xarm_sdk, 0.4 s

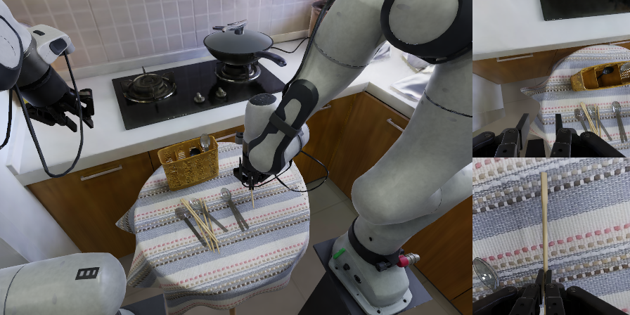R 323 -129 46, -1 3 -100, -24 -97 -3, 5. L 374 290 388, 27 -13 -95, -5 -99 12, 34. Camera -197 92 791, 65 -21 -73, -30 -95 0
right.set_servo_cartesian([323.2, -128.9, 46.3, -178.3, 1.3, -14.1])
right.set_gripper_position(46)
left.set_servo_cartesian([374.1, 289.8, 388.3, 172.6, -16.0, -1.1])
left.set_gripper_position(326)

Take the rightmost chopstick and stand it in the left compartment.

right.set_servo_cartesian([319.1, -119.1, 129.9, -174.8, 0.2, -10.1])
right.set_gripper_position(0)
left.set_servo_cartesian([397.4, 214.8, 373.0, 167.6, -4.3, -2.3])
left.set_gripper_position(331)
